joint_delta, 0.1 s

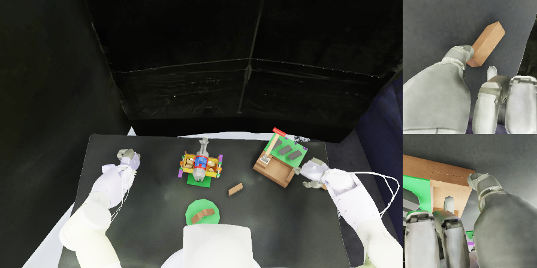R joints 102 -70 -36 72 -117 -11 29, 483 -425 106, 10 -2 -99, -90 -43 -8, 38, tips -43 -80 196, -39 -123 195, -18 -81 94, 4 -77 91, 19 -89 78. L joints 89 -33 -53 55 -127 -13 -17, 617 369 40, 48 52 -70, 80 -59 11, 37, tips -45 78 196, -43 124 195, -19 77 97, 5 76 97, 19 85 80. Camera 75 38 1285, 47 -2 -88, -2 -100 1

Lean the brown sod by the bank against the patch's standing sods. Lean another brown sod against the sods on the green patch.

R469538433386420385490503t500499500i500501500 L500500500500500500500503t500501500i500499500
